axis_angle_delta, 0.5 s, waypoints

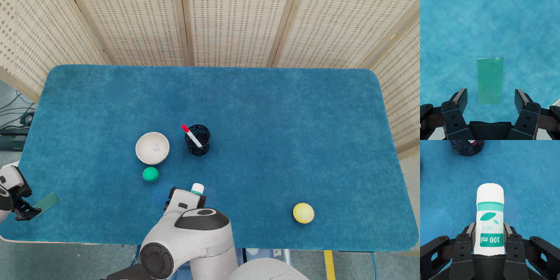R 320 78 92, 42 -6 -91, -15 -99 0, 34. L 253 596 69, 0 0 -100, -66 -75 0, 62. Camera 244 6 876, 35 6 -93, 14 -99 -1

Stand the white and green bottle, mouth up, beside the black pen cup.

right position: 3.7 -1.6 3.8; rotation: 0.47 0.80 -0.37 19.6; gripper: 0.0
left gripper: 6.2
